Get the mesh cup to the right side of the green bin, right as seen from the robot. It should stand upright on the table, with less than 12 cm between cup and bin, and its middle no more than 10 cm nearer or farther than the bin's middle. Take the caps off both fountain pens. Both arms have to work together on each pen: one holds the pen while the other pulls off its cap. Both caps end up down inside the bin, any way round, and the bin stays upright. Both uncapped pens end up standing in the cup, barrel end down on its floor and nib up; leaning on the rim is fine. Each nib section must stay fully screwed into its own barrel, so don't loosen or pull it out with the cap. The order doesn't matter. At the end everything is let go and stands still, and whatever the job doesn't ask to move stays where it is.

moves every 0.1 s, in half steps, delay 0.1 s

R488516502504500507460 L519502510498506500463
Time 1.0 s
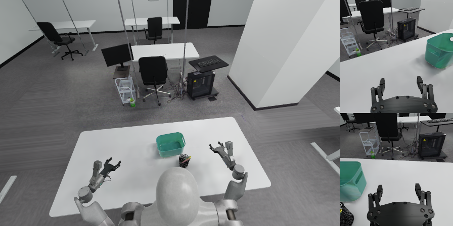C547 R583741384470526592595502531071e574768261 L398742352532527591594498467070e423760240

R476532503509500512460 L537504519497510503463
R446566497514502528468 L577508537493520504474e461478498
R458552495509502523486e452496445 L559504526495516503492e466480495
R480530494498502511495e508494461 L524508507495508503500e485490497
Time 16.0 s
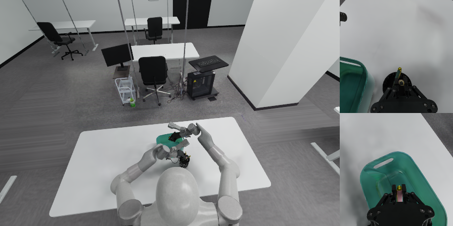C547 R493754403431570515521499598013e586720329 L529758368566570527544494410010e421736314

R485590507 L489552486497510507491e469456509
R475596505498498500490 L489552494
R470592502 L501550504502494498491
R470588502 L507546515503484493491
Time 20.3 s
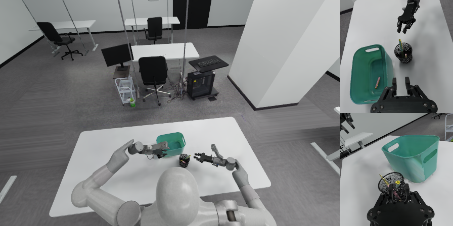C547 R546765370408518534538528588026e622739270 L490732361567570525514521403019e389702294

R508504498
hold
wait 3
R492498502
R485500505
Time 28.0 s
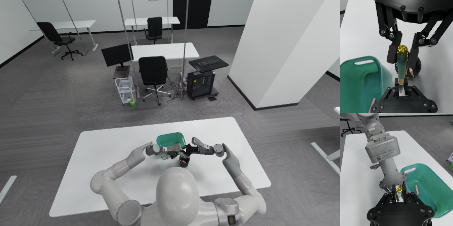C547 R515729365409536521519490598013e618736290 L513755371568569525514520403010e403714311

R511460494
R507472494
R505486497
R502496500
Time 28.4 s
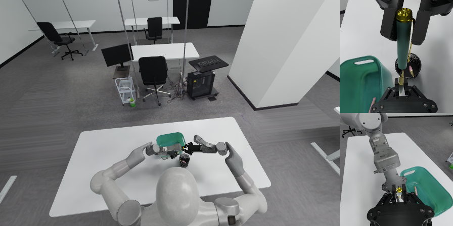C547 R517722364409536521519490598013e619733291 L513755371568569525514520403010e403714311

hold
hold
R501490516501504494490 L496500509501494494491
R501480533504508489490 L490502519501490487491
R502478567506514478490 L507502521496480480491
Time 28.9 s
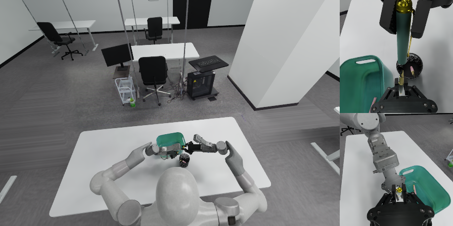C547 R517721366411539523520489597013e619732294 L512755372569567527518521404010e403715310

R505488593506518468490 L525502521493472477491
R505516603502510461490 L566504502486470493491
R505550603497502458490 L597506486479468507491
R500578596489494457490 L602498480484480510491e610554558
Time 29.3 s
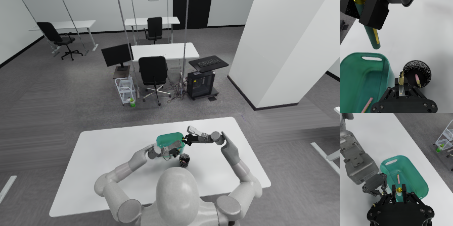C547 R519724384425559531525481595013e613722309 L519757376566565538541512409010e408723311

R491590584485486458490 L583502485486488511491
R480586572483480461490 L544500497491494508491
R474576563484476463490 L524496497
R477550544488482474490e416434557 L503498503e494472511
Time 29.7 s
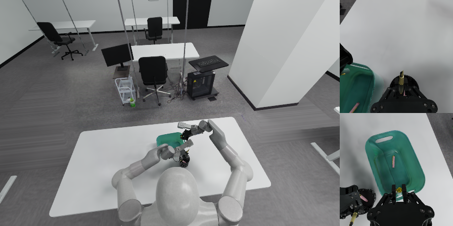C547 R517742400443581516508487599013e600710325 L532758374558573537547508412010e424731319

R481528528492488483490e440444533 L504496501e489462515
R498512519498496490490 L497498507
R497504505
hold
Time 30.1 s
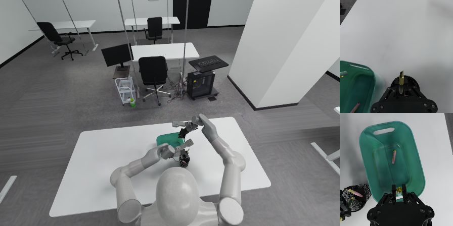C547 R514747405451587508500491600013e588702332 L532757374558573538547508412010e423727320

hold
hold
hold
hold
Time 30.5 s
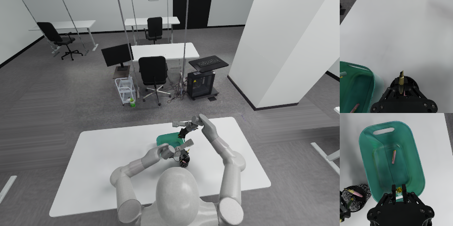C547 R514747405451587508500491600013e588702332 L532757374558572537547507412010e423727321

hold
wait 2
R498518500 L498510500502500502491
R496534499 L498518502504502501491
R487568499 L500538502504504501491
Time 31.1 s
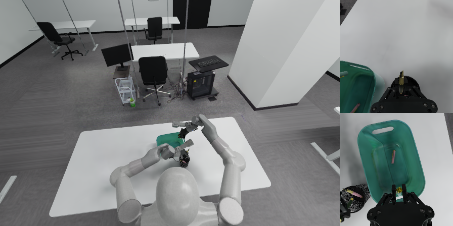C547 R514749405451587508501491600013e588703332 L532758374558572538547509412010e423726321

R481590498e488524501 L499556504504504501491e483486497
R477608497e480528502 L498568498500500500491e487494497
R480608502 L495566497
R477596499 L498558492494498501491
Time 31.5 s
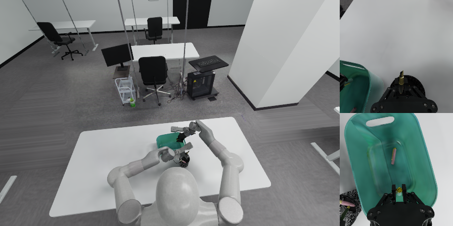C547 R510767406451587509501490600013e586708332 L532769375559571539546511412010e421726320

R479582498 L500552490492496502491
R486560501 L504538491
R490546500 L506532491
R492530502 L503522497
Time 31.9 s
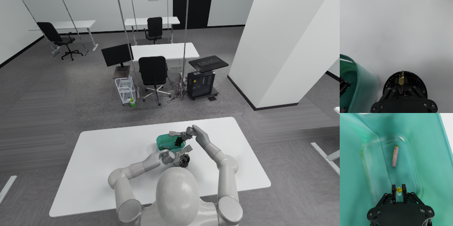C547 R507782406451587508500491600013e581715332 L532778374557573538548508413010e421729318

R494520499 L503516495
R496510501 L503506497
R498504500 L503502497
L503500497
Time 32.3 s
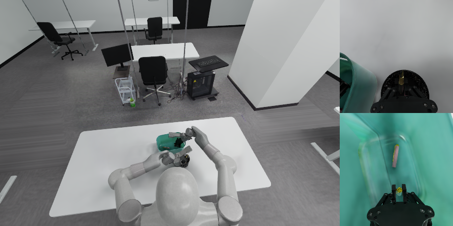C547 R506785406451587508500491600013e579716332 L532781374557573538548508413010e422730318

L503500497
L503500497
L503500497
L503500497
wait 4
R500500500500500498514 L500500500500500500514
R500500500500500498514 L500500500500500500511
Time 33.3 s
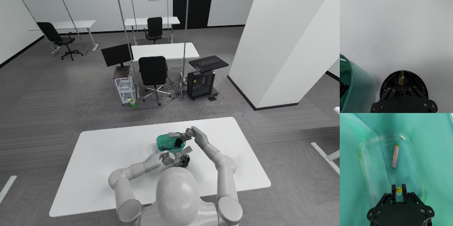C547 R506785406451587508500491600014e579716332 L532781374557573538548508413010e422730318

R500498500500500500512 L500500500500500500508
hold
hold
hold
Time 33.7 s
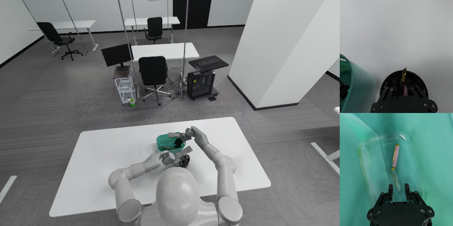C547 R506786406452587508500491600026e579716332 L532781374557573538548508413019e422730318

hold
R502488500 L498494498
R506476499 L495488497
R514444499 L485468495
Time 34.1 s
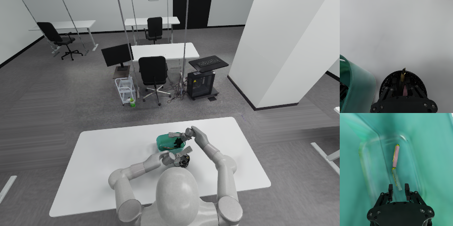C547 R506784406452587508500491600026e580715332 L532780373558573538547508412019e421729318

R520418498 L476452493
R526390499 L457432499503498495500
R531378493 L439422503503498493500
R541398473509502502500 L413420514502496491500
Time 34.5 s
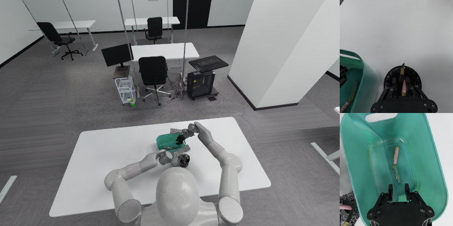C547 R511767404452587507500492600026e587709331 L526770371559571538548507412019e415726315

R549424451513502505500 L398422520503496487500
R553472413511498502500 L380432523505492487500
R548506390508496498500e605502427 L374444521505490487500
R537534374498490492500e580500434 L368458514505490487500
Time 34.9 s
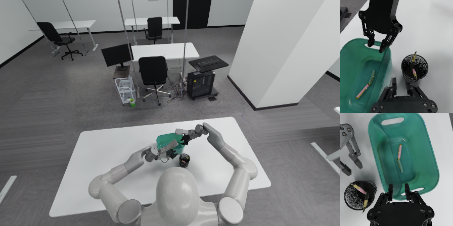C547 R520754392450585514501484599026e604705323 L506755374564565541550504414019e399717303

R534546372493486485500 L363468511506490489500
R532544383486480481500 L360480503504488489500
R537538396481478477500 L361484499502488489500e459472392
R529522433486482481500 L359488491502486491500e469468392
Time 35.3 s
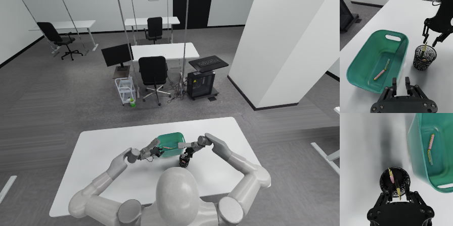C547 R527762367459591503488492599026e615704314 L480749374568557546555501417019e386709283

R522512459488486484500 L359488491503484493500
R510506481494492491500e495468507 L366486485503484493500
R502502498e499468504 L372482484503484495500
R505500505 L405486487502488498500
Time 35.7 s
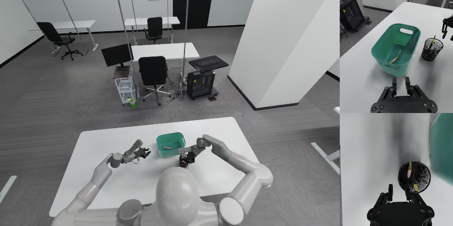C547 R530765359467594493480500598026e615700314 L454745372567551554563500422019e381701264

L435490491502492498500
L468496494
Re500488500 L484500499
Re500488500
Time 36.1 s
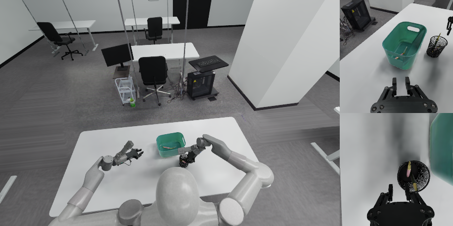C547 R531765359467594493479500598026e615698315 L443743370565549557566500425019e381696257

hold
hold
hold
hold
hold
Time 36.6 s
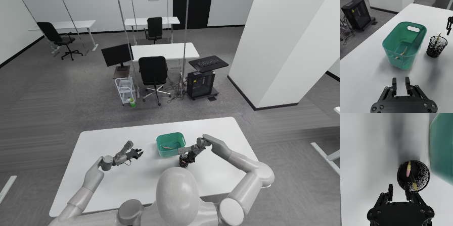C547 R531765360467594493479500598026e615697315 L443743370565549557566500425019e381696257

hold
hold
hold
R496506499
R493512497
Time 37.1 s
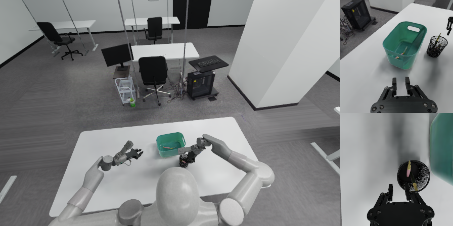C547 R531765360467594493479500598026e615697315 L443743370565550558566500425019e381696257

R487528495498500502500
R482540492
R484544491e490504510
R486542491e490502510
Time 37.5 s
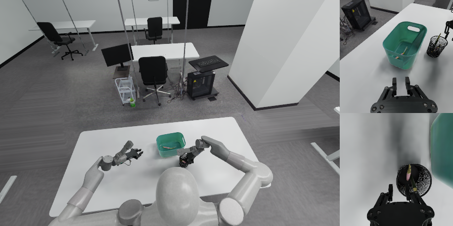C547 R528770359466594494480499598026e614699315 L443743370565550558566500425019e381696257

R493536495
R493534495
R495526497
R495518497
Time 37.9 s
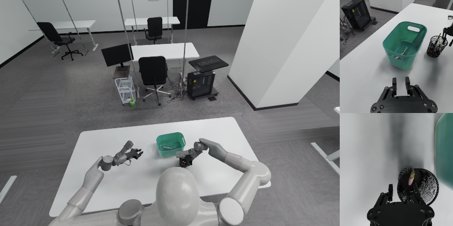C547 R527777359466594493480500598026e613700317 L443743370565550558566500425019e381696257

R498510498
R499506496
hold
hold
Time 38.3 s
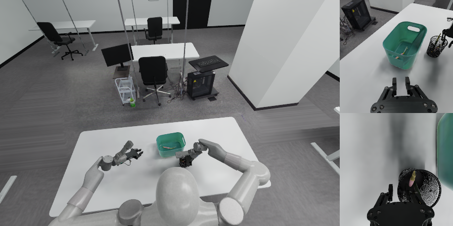C547 R526778359466594493480500598026e613701317 L443743370565550558566500425019e381696257

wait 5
R500500500498502500473
R500500500498502500473
R500500502500500500484
hold
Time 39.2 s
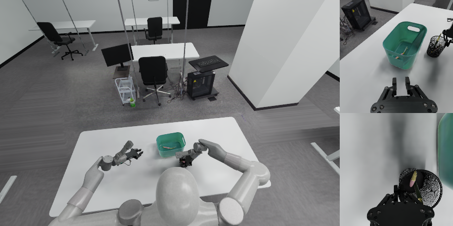C547 R526779359466594493480500598005e613701317 L443743370565550558566500425019e381696257

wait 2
R500492500
R500484500
R510468508502504502496
R522456516507510503496
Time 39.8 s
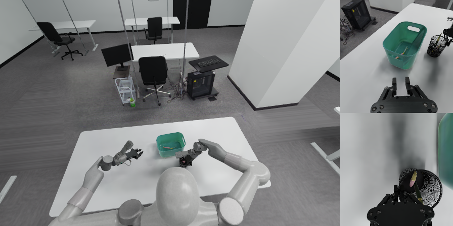C547 R527777358466594493480501598005e614700316 L443743370565550558566500425019e381696257

R550454532513522505496
R569458545518530508496
R577474565516538507496
R571486575512544508496
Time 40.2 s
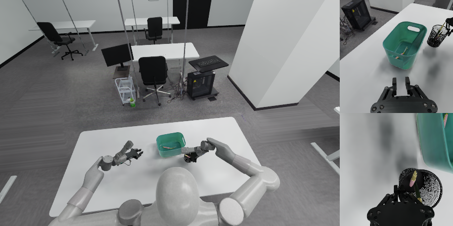C547 R537769366462592507497491600005e620699309 L443743370565550558566500425019e381696257

R552506589499544504496
R536518601488540501496
R514524595483528497496
R507524582483518495496
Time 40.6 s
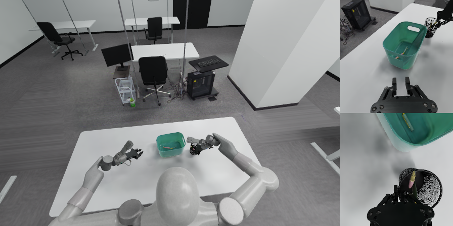C547 R547771384464592515525494597005e619700310 L443743370565550558566500425019e381696257

R503526553489510496496e454518544
R502526530496506499496e472520522
R500526508
R499522504
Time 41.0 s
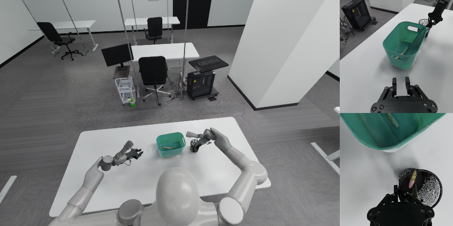C547 R547776394467594511532500595005e611703319 L443743370565550558566500425019e381696257

R500516500
R500510498
hold
hold
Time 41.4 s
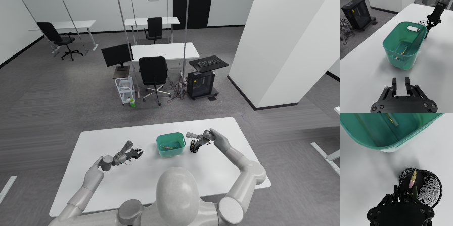C547 R547779394467594511532500595005e610704319 L443743370565550558566500425019e381696257

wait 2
R500502500498500500523
R500502500498500500523
R500502500500500498518
hold
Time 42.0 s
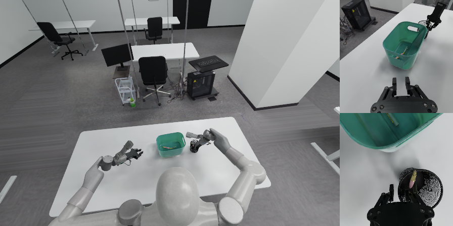C547 R547779394467594510532501595024e610704319 L443743370565550558566500425019e381696257

hold
hold
hold
R502490502
R504482499
